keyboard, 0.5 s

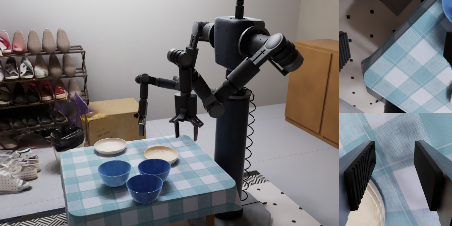R -166 853 1974, -5 93 -36, 11 37 92, 34. L 70 613 1368, 3 100 2, -88 2 47, 74. Camera 944, 0 34 94, 100 0 0

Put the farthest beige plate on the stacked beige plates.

R> a88 f9 w53 e36
